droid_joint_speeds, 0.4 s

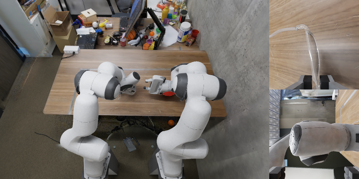R joints -11 20 4 -136 85 84 -22, 448 -90 223, 1 100 9, 0 9 -100, 78. L joints -20 32 -1 -123 43 136 -12, 493 116 31, 2 49 -87, -1 -87 -49, 10. Camera -185 -1 1176, 53 -1 -85, 0 -100 1

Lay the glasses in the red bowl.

[0.00, 0.00, 0.00, 0.00, 0.00, 0.00, 0.00, 0.01, 0.01, -0.11, -0.02, -0.04, -0.05, -0.06, 0.06, 1.00]
